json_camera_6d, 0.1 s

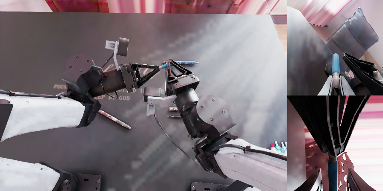R 72 -77 449, -32 -85 41, -3 -42 -91, 31. L 28 -73 449, 95 -29 11, 19 25 -95, 9. Camera 557, -3 -42 -91
{"right": {"position": [0.072, -0.077, 0.449], "rotation": [-0.945, 0.308, -0.108, -0.034, -0.422, -0.906], "gripper": 0.031}, "left": {"position": [0.028, -0.073, 0.449], "rotation": [-0.248, -0.923, -0.293, 0.186, 0.252, -0.950], "gripper": 0.009}}

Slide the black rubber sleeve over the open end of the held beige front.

{"right": {"position": [0.080, -0.079, 0.452], "rotation": [-0.955, 0.282, -0.090, -0.042, -0.431, -0.902], "gripper": 0.032}, "left": {"position": [0.028, -0.073, 0.449], "rotation": [-0.248, -0.923, -0.293, 0.186, 0.252, -0.950], "gripper": 0.000}}
